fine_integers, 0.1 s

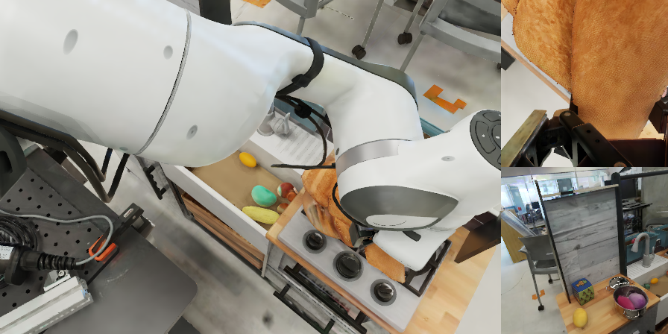R 602 -462 131, 0 2 -100, 74 -67 -1, 66. Camera 323 -401 766, 34 29 -90, 65 -76 0
60201,-46159,13130,-28602,-12627,-77,6583

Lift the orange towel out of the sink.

60910,-46100,12241,-28768,-12553,-31,2700
